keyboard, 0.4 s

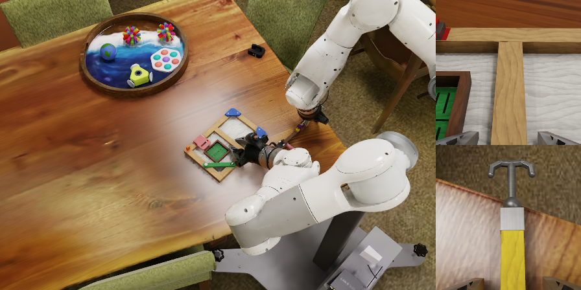R 336 1187 826, 30 91 30, 71 0 -70, 31. L 56 1188 711, -63 50 59, 69 1 73, 32. Camera 1204, 0 86 51, 100 0 0

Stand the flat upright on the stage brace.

R> x31 L> d1 w1 x32
